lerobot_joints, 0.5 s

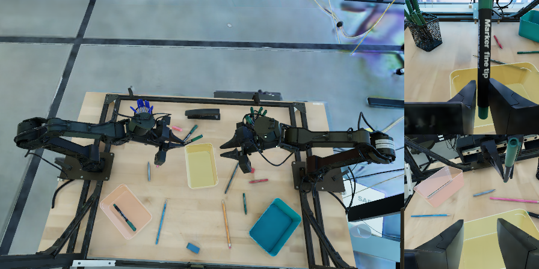R joints -8 68 43 -1 -14 7, 17 -78 228, -10 89 -44, 97 0 -23, 28. L joints 16 70 33 12 15 7, 58 86 174, -1 -90 -43, -100 1 0, 10. Camera -298 -6 1039, 42 1 -91, 5 -100 1
{"right_j1.pos": -7.8, "right_j2.pos": 68.0, "right_j3.pos": 43.2, "right_j4.pos": -1.2, "right_j5.pos": -14.0, "right_j6.pos": 7.5, "right_grip.pos": 35, "left_j1.pos": 16.4, "left_j2.pos": 70.4, "left_j3.pos": 32.7, "left_j4.pos": 11.9, "left_j5.pos": 14.5, "left_j6.pos": 7.4, "left_grip.pos": 12}

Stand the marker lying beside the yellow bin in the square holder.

{"right_j1.pos": -10.4, "right_j2.pos": 78.8, "right_j3.pos": 50.6, "right_j4.pos": 9.8, "right_j5.pos": -10.6, "right_j6.pos": -3.6, "right_grip.pos": 36, "left_j1.pos": 16.4, "left_j2.pos": 70.4, "left_j3.pos": 32.7, "left_j4.pos": 11.8, "left_j5.pos": 14.5, "left_j6.pos": 7.4, "left_grip.pos": 0}
